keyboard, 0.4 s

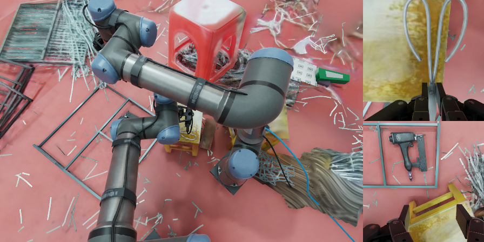R -223 669 505, 0 100 0, 54 0 84, 60. L -40 856 325, 6 100 -4, -7 -3 -100, 13. Camera 1208, 0 92 40, 100 0 0

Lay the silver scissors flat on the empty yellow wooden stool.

L> d10 f9 w15 e2 j1 x13
